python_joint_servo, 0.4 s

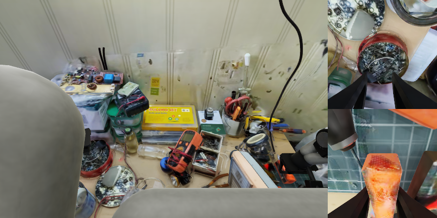R joints -34 68 -65 -79 -101 -39 -1, 343 -421 37, 6 1 -100, -1 100 1, 32. L joints -41 90 -62 -114 -57 -40 -38, 341 346 177, 4 2 -100, -31 95 0, 33. Torso joints 560. Base. Camera 64 62 681, 70 1 -72, 0 -100 -1
right.servo_j([-0.589, 1.188, -1.140, -1.385, -1.762, -0.673, -0.020])
right.gripper.move(0.032)
left.servo_j([-0.723, 1.569, -1.075, -1.996, -0.991, -0.699, -0.669])
left.gripper.move(0.033)
torso.move(0.560)
base.move(0.000, 0.000, 0.000)

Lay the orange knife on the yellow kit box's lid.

right.servo_j([-0.788, 1.365, -1.197, -1.616, -1.585, -0.809, -0.124])
right.gripper.move(0.000)
